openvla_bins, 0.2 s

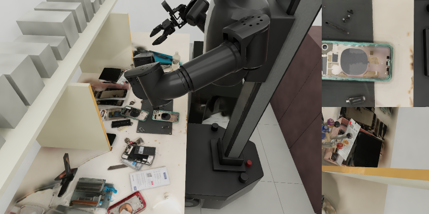R -64 -399 1246, -79 51 33, -18 -71 68, 92. L -9 -11 1114, 18 67 72, -9 74 -66, 92. Camera 886, 0 -69 -73

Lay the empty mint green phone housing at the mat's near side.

128 128 128 128 128 128 255 128 131 126 125 129 130 255
